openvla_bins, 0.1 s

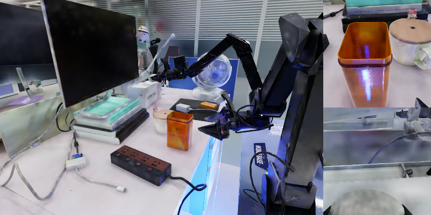R -41 -177 1086, -87 6 49, 45 -32 83, 57. L 147 56 626, -86 14 48, 43 -30 85, 86. Camera 377, 0 -94 -35

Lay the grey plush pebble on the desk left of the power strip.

136 131 118 126 121 121 58 127 125 124 131 139 126 218
